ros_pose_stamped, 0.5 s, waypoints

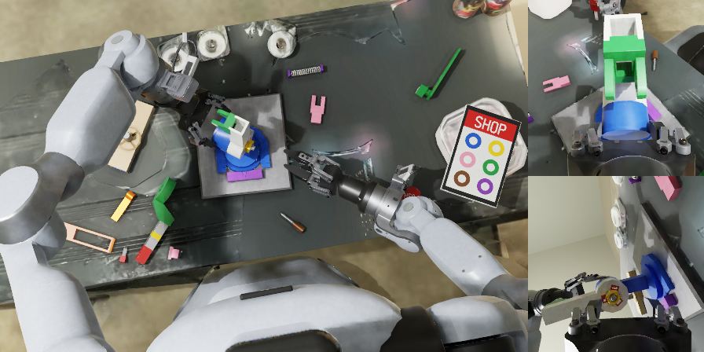R 365 -95 114, 60 78 -18, -32 2 -95, 61. L 442 25 122, -35 -45 -82, -80 61 0, 64. Camera 118 1 1500, 16 -3 -99, -18 -98 0
right_pose: {position: {x: 0.3647, y: -0.0954, z: 0.1142}, orientation: {x: -0.688, y: 0.343, z: -0.125, w: 0.627}}
right_gripper: {position: 0.0611}
left_pose: {position: {x: 0.4417, y: 0.0253, z: 0.1218}, orientation: {x: 0.424, y: -0.854, z: 0.132, w: 0.270}}
left_gripper: {position: 0.0640}

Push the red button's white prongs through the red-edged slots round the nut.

right_pose: {position: {x: 0.3289, y: -0.1587, z: 0.1193}, orientation: {x: -0.785, y: 0.389, z: -0.092, w: 0.473}}
right_gripper: {position: 0.0625}
left_gripper: {position: 0.0222}
